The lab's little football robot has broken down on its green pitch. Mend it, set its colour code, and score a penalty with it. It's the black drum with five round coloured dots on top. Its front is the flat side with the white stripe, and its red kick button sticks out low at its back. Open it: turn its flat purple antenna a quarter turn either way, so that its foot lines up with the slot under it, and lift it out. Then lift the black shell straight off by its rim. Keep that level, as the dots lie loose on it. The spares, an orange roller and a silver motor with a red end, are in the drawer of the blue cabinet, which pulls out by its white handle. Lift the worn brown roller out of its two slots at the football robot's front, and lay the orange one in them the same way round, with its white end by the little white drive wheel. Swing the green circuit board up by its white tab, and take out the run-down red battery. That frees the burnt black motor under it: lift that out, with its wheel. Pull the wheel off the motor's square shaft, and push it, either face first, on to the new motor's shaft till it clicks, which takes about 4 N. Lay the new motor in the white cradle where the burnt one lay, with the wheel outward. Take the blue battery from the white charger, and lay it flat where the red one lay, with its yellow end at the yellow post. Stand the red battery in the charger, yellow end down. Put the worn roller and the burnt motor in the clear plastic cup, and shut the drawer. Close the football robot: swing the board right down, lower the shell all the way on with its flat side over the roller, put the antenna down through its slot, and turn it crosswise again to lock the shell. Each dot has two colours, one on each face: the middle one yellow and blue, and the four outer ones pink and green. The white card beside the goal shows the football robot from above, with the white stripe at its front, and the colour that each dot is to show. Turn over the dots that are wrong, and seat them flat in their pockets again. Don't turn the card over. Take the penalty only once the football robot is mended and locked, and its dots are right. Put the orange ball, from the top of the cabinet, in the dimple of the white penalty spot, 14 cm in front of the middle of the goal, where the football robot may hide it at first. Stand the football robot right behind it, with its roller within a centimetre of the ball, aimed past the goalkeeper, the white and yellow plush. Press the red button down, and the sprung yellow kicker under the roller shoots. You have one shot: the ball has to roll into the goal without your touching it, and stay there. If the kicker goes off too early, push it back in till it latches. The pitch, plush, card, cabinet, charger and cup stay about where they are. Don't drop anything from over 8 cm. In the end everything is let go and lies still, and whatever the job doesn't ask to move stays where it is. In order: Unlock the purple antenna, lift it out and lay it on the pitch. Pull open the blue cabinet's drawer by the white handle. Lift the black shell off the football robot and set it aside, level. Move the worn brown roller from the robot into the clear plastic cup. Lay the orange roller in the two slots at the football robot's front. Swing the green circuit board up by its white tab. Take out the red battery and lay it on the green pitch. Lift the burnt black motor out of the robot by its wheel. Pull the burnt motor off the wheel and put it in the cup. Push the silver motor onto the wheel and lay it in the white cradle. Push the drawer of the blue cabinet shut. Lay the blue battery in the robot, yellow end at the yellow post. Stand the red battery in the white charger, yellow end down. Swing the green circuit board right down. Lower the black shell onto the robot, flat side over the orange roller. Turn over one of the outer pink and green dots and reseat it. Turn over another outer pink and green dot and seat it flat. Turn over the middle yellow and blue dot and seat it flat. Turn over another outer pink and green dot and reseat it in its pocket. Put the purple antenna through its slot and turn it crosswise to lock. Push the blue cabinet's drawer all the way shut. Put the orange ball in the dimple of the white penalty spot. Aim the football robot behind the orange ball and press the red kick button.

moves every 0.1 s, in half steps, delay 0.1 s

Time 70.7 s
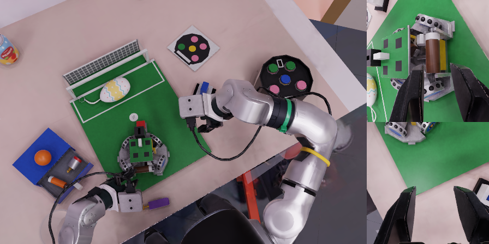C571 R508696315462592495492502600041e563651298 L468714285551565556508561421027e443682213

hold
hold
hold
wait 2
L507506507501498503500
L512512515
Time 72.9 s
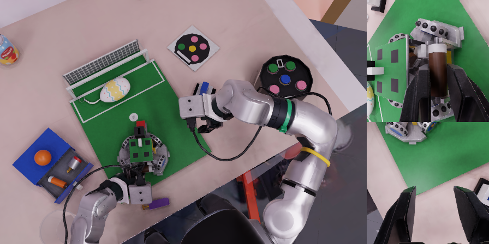C571 R508696315462592495492502600041e563651297 L473718290550566557507562422017e445686217

L500500500500500500484
L500500500500500500484
hold
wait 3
L499484502
L500468500
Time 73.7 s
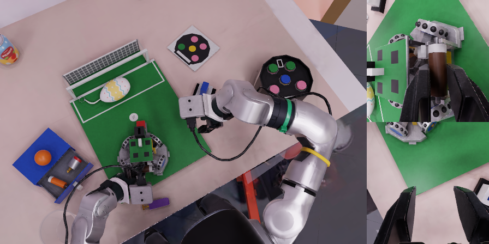C571 R508696315462592495492502600041e563651297 L473718290549566557507562422017e445686217

L491452495496496502490
L485446486491492504490
L471450475480484506490
L463458465473478509490
L456464461468472511490
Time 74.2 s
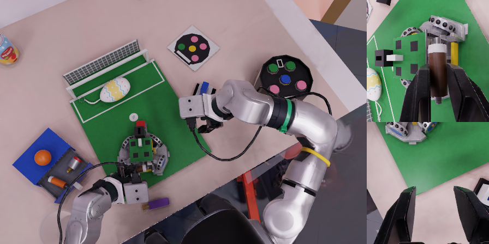C571 R508696315462592495492502600041e563651297 L469709287542572555511556418017e442680215

L457468459468470511490
L457472459468468511490
L455478458469466509490
L452482459470464507490
L452486459470464507490
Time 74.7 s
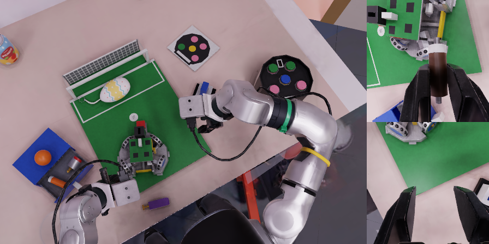C571 R508696315462592495492502600041e563651297 L459702280523586545527539412017e440669213

L451488461472462507490
L452492459471462505490
L452494459473460502490
L452494459475458503490
L450494460477456502490
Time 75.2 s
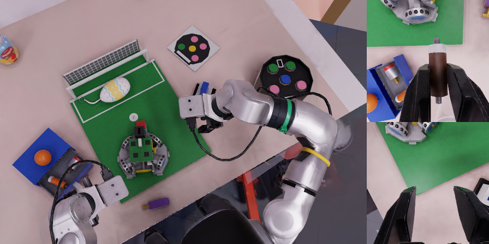C571 R508696315462592495492502600041e563651297 L450699272510594531549523416017e440663213

L449494461478454501490
L449496461479454499490
L449496461480452497490e505470496
L449498461483452497490e504470493
L452504459483452494490
